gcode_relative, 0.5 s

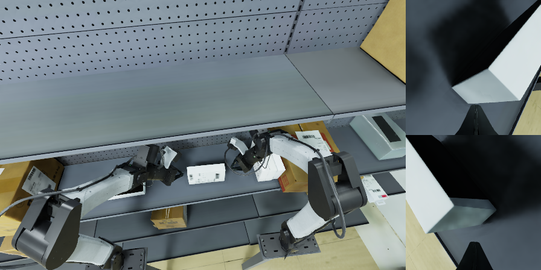R 283 -153 94, 4 62 -78, 70 -57 -42, 0. L 280 67 89, 22 -68 -70, -70 -61 38, 0. Camera -96 -7 807, 62 -4 -78, -10 -99 -2

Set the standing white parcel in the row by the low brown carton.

T1 G91 G1 X-0.7 Y-0.2 Z-0.4 A-0.1 B0.2 C-0.1 S0.0
T2 G91 G1 X0.0 Y-0.1 Z1.0 A-0.1 B-0.2 C0.1 S0.0
